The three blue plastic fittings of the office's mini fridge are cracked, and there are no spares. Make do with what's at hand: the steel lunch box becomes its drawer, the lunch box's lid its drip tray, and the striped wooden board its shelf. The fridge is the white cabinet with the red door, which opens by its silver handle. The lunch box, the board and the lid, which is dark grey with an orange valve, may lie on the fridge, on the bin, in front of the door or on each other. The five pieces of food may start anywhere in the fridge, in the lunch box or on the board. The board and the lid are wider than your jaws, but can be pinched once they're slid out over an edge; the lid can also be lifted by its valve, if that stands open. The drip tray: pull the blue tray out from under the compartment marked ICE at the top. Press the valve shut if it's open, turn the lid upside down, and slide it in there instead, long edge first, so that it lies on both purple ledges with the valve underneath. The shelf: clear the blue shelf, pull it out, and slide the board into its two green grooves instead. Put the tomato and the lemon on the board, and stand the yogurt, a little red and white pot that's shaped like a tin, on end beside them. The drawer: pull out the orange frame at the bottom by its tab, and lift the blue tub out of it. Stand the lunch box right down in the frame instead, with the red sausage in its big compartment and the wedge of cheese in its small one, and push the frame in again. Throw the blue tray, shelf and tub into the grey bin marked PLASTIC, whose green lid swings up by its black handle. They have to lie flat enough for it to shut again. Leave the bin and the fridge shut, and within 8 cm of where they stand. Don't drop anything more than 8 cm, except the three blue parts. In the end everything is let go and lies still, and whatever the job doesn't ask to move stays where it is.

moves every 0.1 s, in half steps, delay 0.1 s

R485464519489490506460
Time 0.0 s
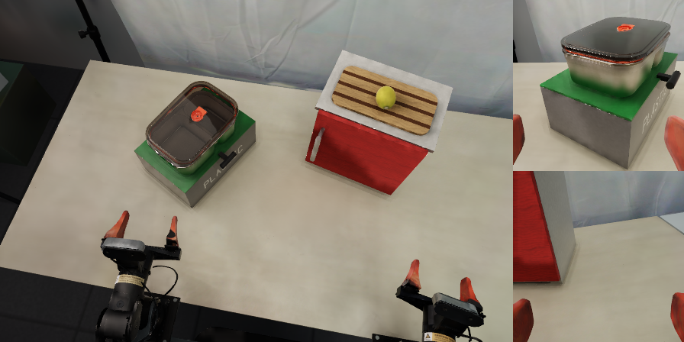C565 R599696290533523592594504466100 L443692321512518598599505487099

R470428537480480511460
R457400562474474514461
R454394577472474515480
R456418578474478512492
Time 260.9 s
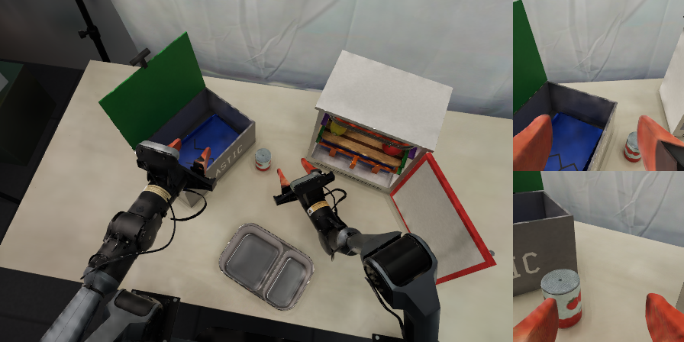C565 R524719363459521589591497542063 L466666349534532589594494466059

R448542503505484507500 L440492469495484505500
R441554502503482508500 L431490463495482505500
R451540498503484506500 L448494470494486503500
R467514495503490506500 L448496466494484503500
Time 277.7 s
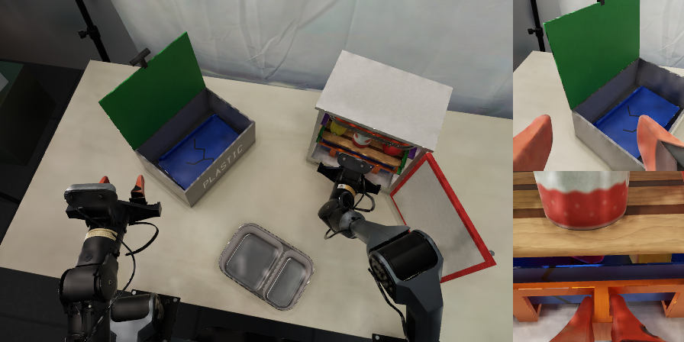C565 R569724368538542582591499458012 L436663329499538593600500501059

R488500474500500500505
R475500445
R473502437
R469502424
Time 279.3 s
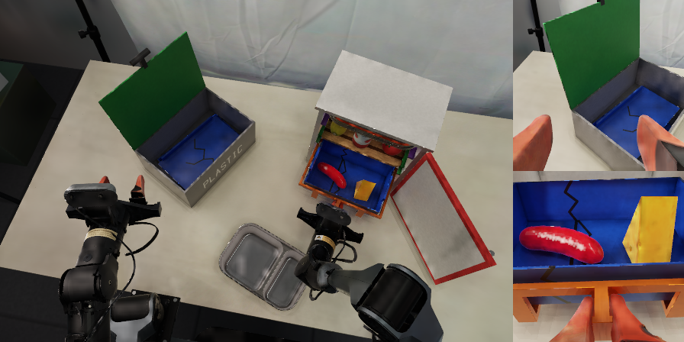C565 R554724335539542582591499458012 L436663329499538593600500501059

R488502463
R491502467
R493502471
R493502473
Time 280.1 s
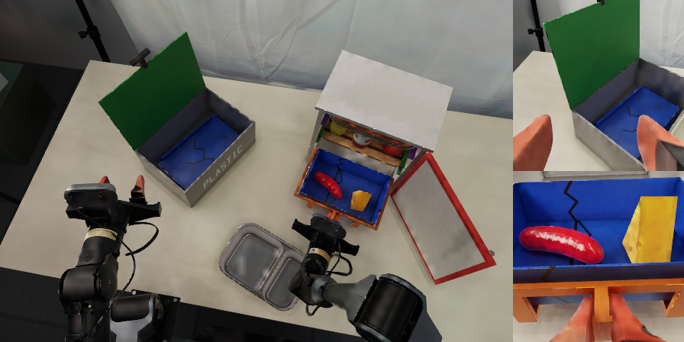C565 R551724329539542582591499458012 L436663329499538593600500501059

R500500488
R500502488
R500502488
R500500488
R503500491
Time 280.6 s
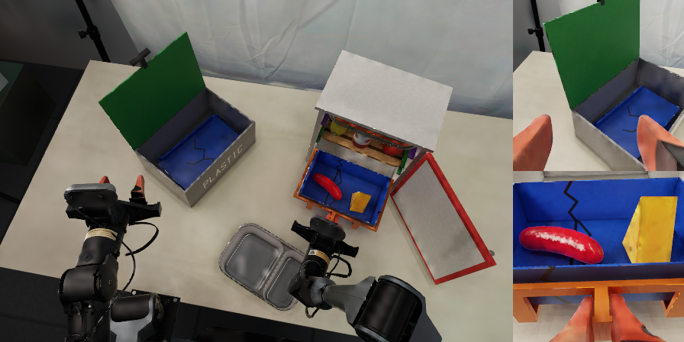C565 R550724328538542582591499458012 L436663329499538593600500501059

R503500493
R504502497
R504500499
R504500499
R504500499498502500540
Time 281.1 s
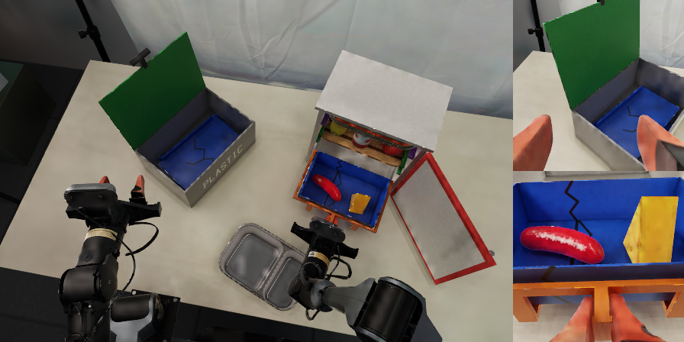C565 R550724328538542582591500458012 L436663329499538593600500501059

R504500499498502500540
R500500500498502500531
R498500502500500500511
R496500503
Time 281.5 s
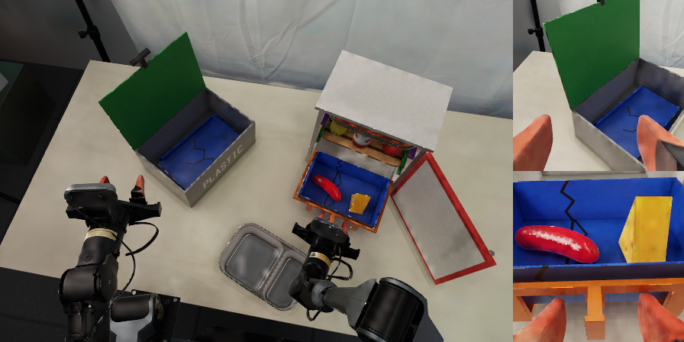C565 R551724327539543582591498458055 L436663329499538593600500501059

R496500503
R496500503
R496500503
R484470474504490501500
R471440446506480499500
R460418454509472505500
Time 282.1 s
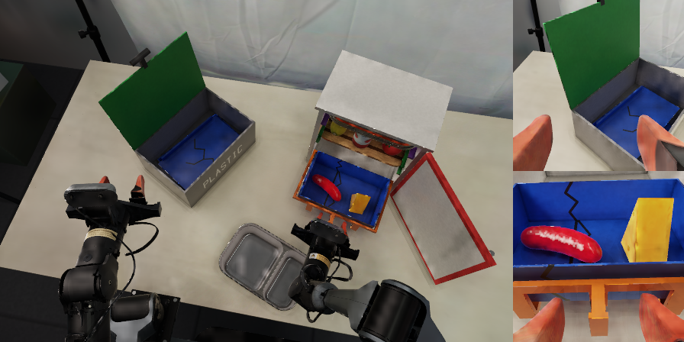C565 R548720324533542584593501463055 L436663329499538593600500501059

R460412478512470510500
R450436506512472522500
R436458519511470529500
R423474523506468536500
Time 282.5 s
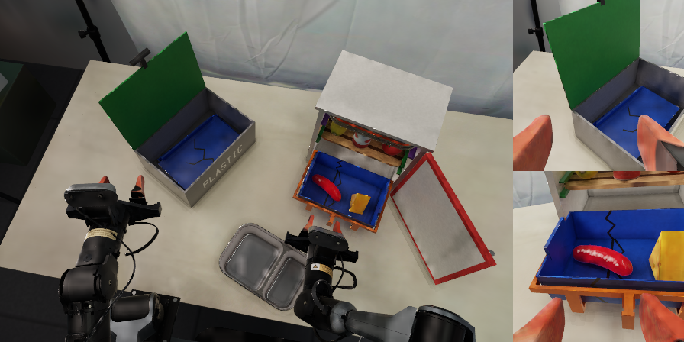C565 R539708322515539591597512479055 L436663329499538593600500501059

R421476523504470538500
R418472522503470540500
R416466520501470540500
R415462516498468539500
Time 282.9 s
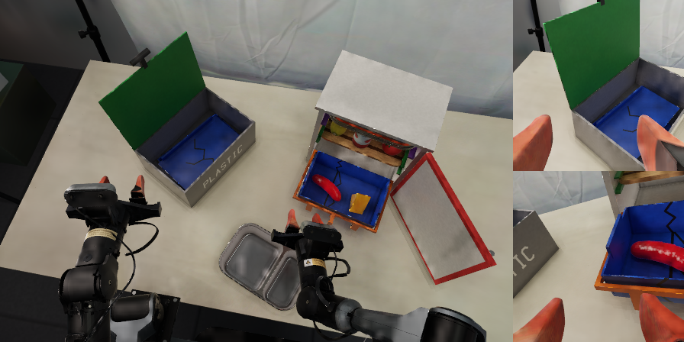C565 R527705326492539592594533495055 L436663329499538593600500501059

R414460510498466537500
R417460503496464535500
R419458499493464534500
R424458492489462530500
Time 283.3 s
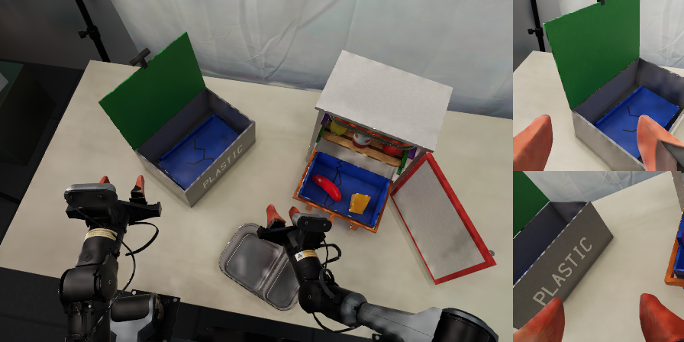C565 R514700327467537587585552510055 L436663329499538593600500501059

R427458488486460529500
R438462480483460521500
R445464477480460513500
R481476481475468498500
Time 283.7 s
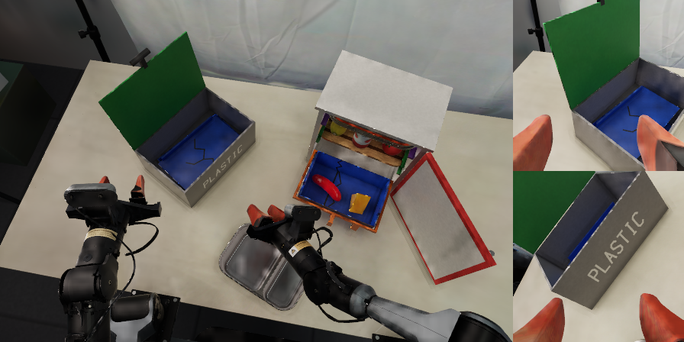C565 R503695324444539573573565521055 L436663329499538593600500501059

R512486488471474484500
R547494492469482473500
R568498493468488467500
R581498497474498464500
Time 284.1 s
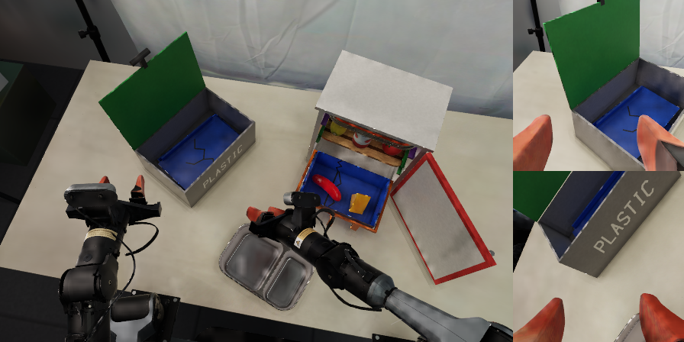C565 R507693323442557558578560518055 L436663329499538593600500501059

R590500503480506463500
R576500508487510472500
R580500515492516473500
R582498521493520473500
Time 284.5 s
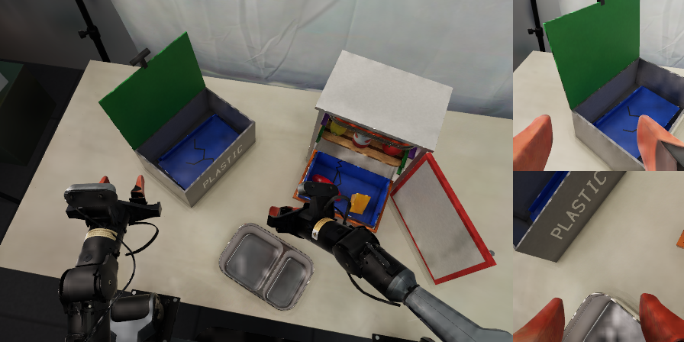C565 R520693323455572553588547511055 L436663329499538593600500501059

R577496524494520477500
R580500527494522475500
R582504531493522473500
R574504528494520475500
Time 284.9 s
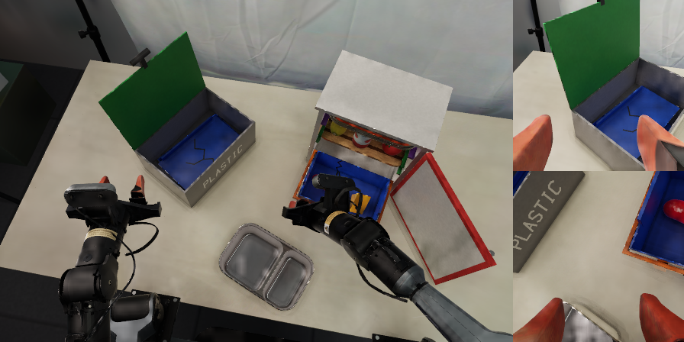C565 R532693326472579554594534499055 L436663329499538593600500501059

R574514530490520473500
R578524532485520472500
R567524527486518476500
R569530527484518474500
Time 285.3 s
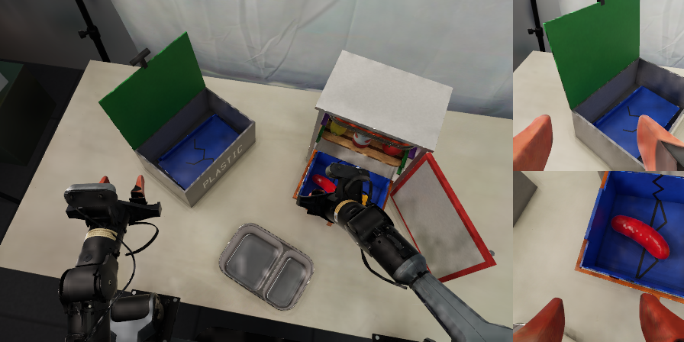C565 R543695331489585551597520488055 L436663329499538593600500501059

R574536528479518473500
R563532524482516477500
R564534520478514479500
R561532516478512479500
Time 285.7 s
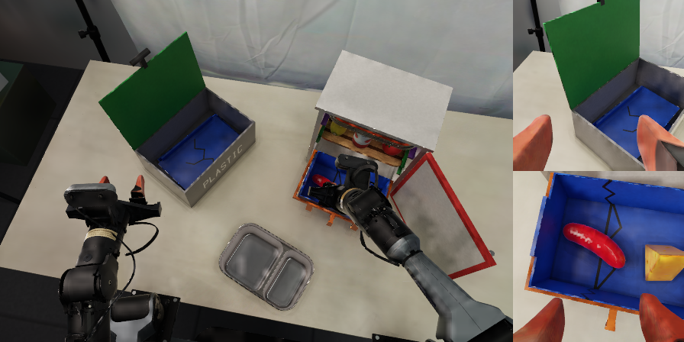C565 R552700335503591542597507478055 L436663329499538593600500501059

R561532514478512479500
R544524509483508485500
R537518506486506488500
R535516506486506490500
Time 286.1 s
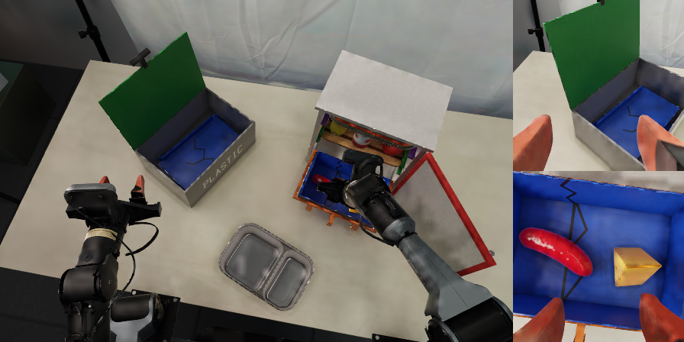C565 R559704336512594533596497473055 L436663329499538593600500501059

R535514504488506490500
R531514503488506490500
R527512502490504491500
R527512504490504491500
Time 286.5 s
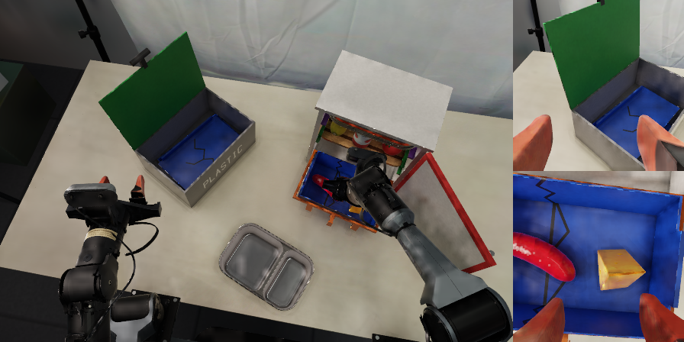C565 R563706337517595527595492470055 L436663329499538593600500501059

R527510504491504493500
R527510504491504493500
R523510502493504493500
R516508499493502495500
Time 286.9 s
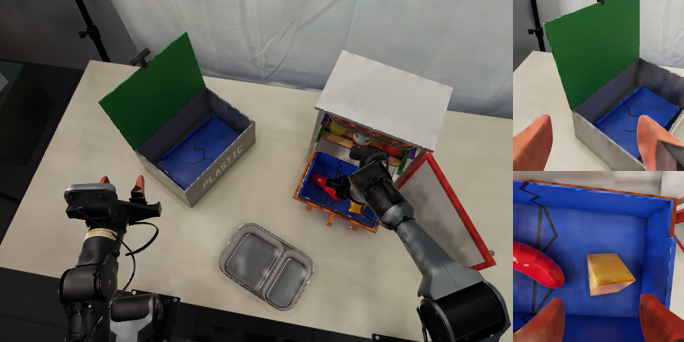C565 R566707338519595524595489469055 L436663329499538593600500501059

R512504500
R510502500
R510502500
R508502501
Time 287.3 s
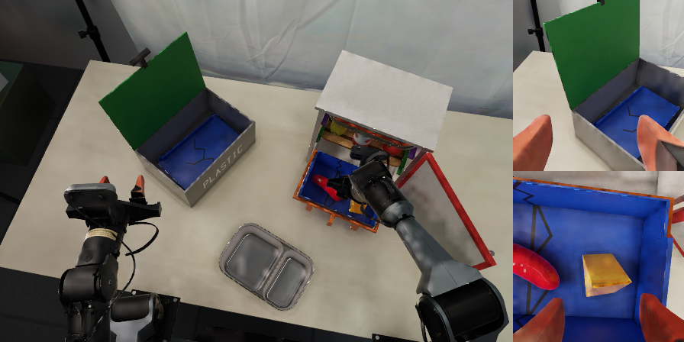C565 R566707338520595523594487470055 L436663329499538593600500501059

R506502501
R504500499
hold
hold
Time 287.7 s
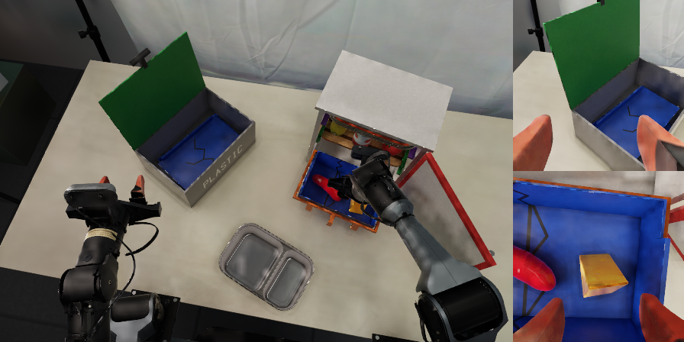C565 R567707338521595522594487469055 L436663329499538593600500501059

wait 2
R505526503502494500500
R509548507502490498500
R509562507502488498500
R505552507502490500500
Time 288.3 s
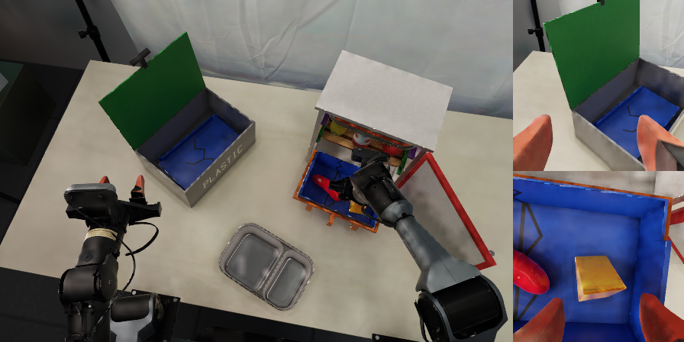C565 R569713338521595522595485473055 L436663329499538593600500501059

R503542508502494500500
R504536510
R503534508
R503530506
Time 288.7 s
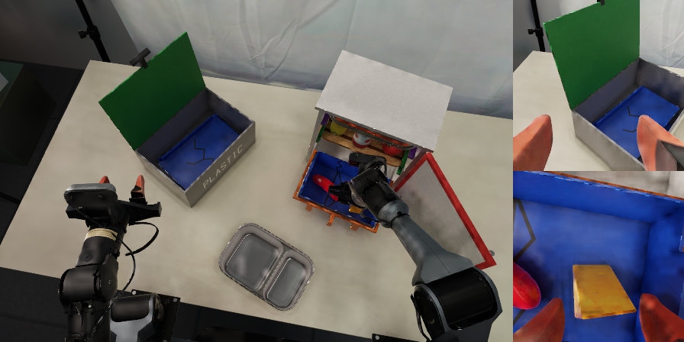C565 R570718339521595523596484475055 L436663329499538593600500501059

R503526504
R503524504
R503524504
R503524504
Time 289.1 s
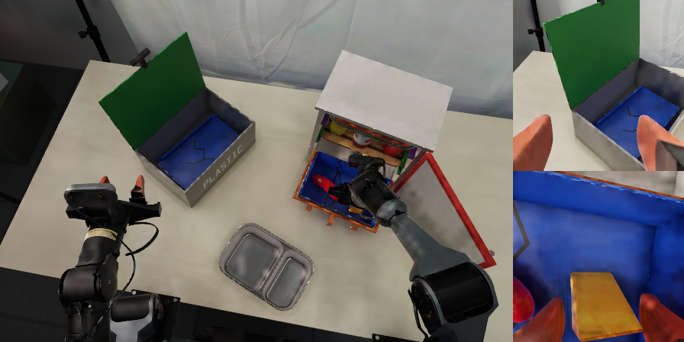C565 R570722340521595523596484476055 L436663329499538593600500501059

R500520502
R500514500
R498508498
R498506498
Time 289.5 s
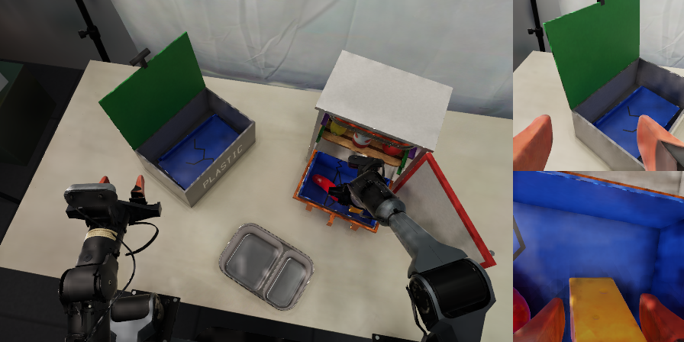C565 R571723341521595523596484476055 L436663329499538593600500501059

R500506498
R500506498
hold
hold
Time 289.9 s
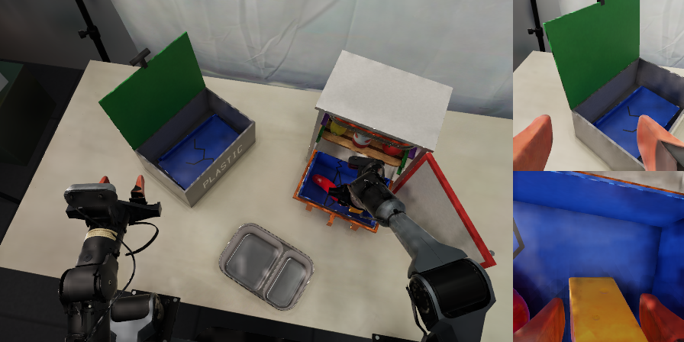C565 R571724340521595523596485475055 L436663329499538593600500501059

hold
hold
R500500500500500500495
R500500500500500500495
R500500500500500500491
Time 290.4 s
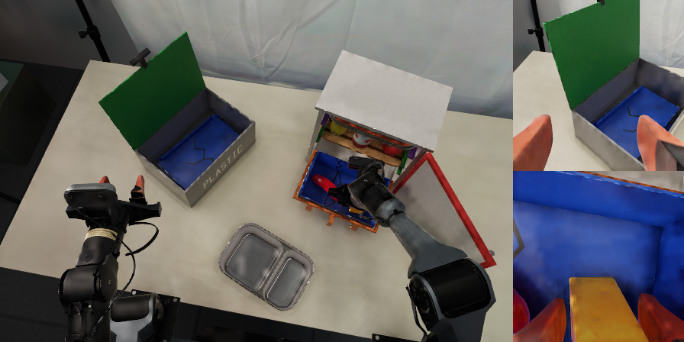C565 R571724340521595523596485475051 L436663329499538593600500501059

R500500500500500500491
R500500500500500500491
R500500500500500500491
R500500500500498500491
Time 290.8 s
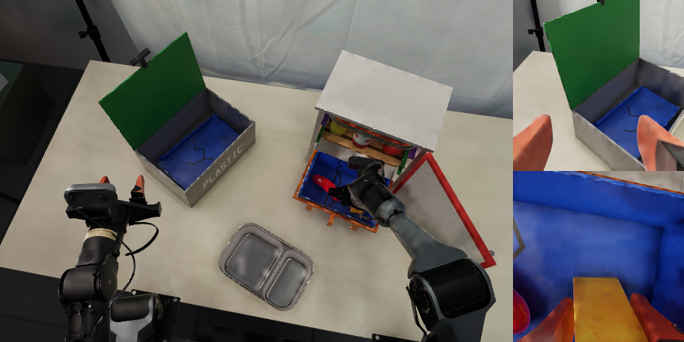C565 R571724340521595524596485475037 L436663329499538593600500501059

R500500500500500500491
R500500500498500500491
R500500500498500500495
R500500500500500500495
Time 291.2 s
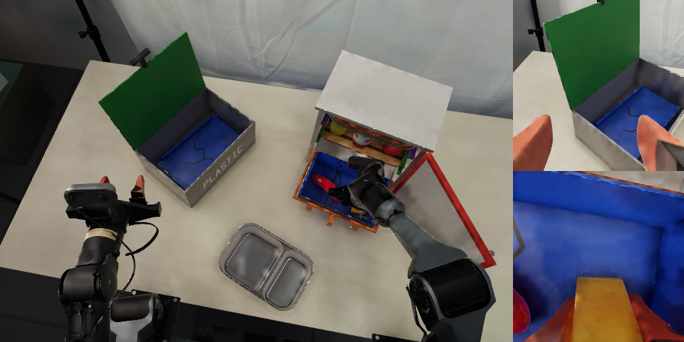C565 R571724340521595524596485475035 L436663329499538593600500501059

R500454498500500502495
R500408498500500502505
R478388475498488502500
R457388450498478502500
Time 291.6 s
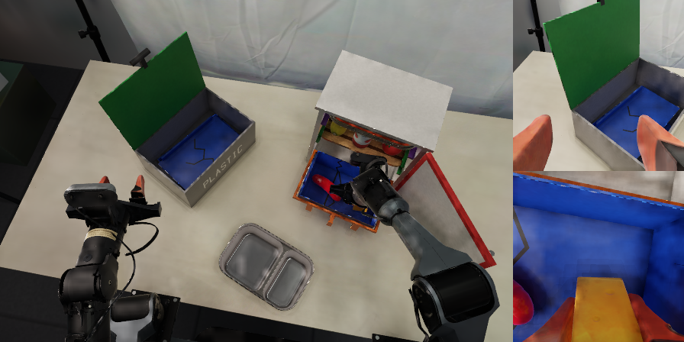C565 R571715340520595524596485476035 L436663329499538593600500501059

R444418432496470503500
R439442425496466503500
R445460422496466503500
R450470419496466503500
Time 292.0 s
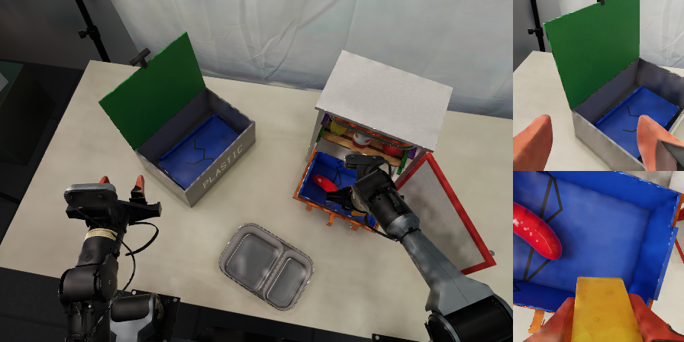C565 R563704330516596525599486493035 L436663329499538593600500501059

R454472416496464501500
R458474420496466501500
R456480420494464501500
R456488418492460503500
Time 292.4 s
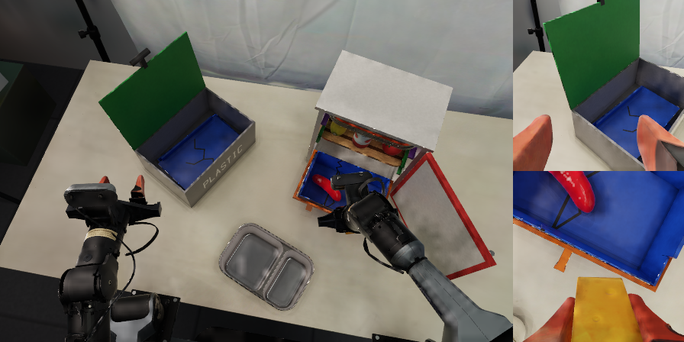C565 R556700318511596525598486511035 L436663329499538593600500501059

R465492435492468503500
R460500442490466502500
R450508443490462502500
R438520445486454500500
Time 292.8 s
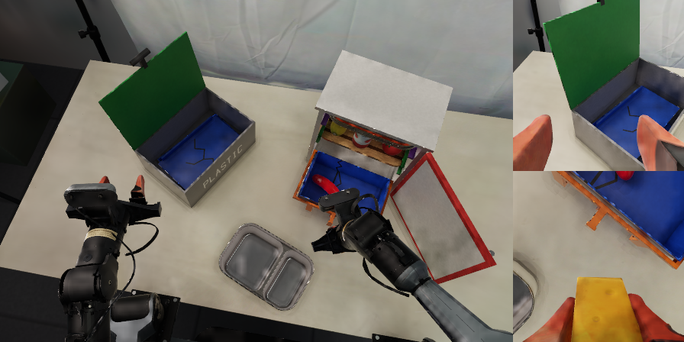C565 R550701309506597522594487531035 L436663329499538593600500501059

R431528451484452501500
R427536463482456501500
R422546472482458501500
R435536484486468502500
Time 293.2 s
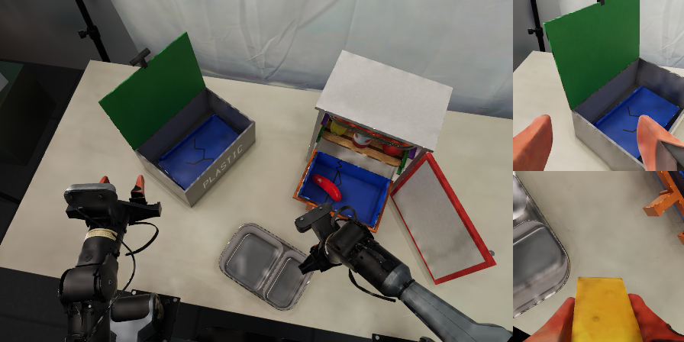C565 R541707302503599512584491554035 L436663329499538593600500501059

R433536489488470504500
R429540487488468504500
R433538487488470504500
R443550487490476504500
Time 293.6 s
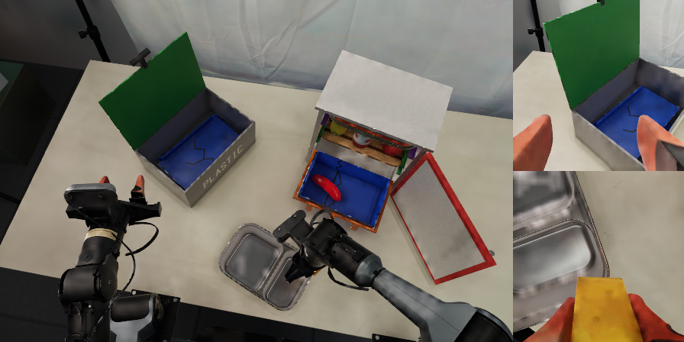C565 R532715300503600504574495567035 L436663329499538593600500501059

R454556489493482505500
R460556490495486505500
R470548491497488505500
R478542491498492502500
